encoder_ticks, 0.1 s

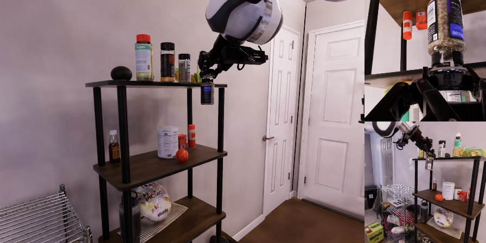R joints 106 40 -123 -118 46 143 -15, 638 -37 375, 75 -19 -63, 27 96 2, 51. Camera 116 539 308, 75 -64 -14, -65 -76 -1
3259,2502,649,711,2575,3673,1881,51

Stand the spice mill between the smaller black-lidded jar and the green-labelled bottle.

3202,2489,639,824,2531,3611,1911,11
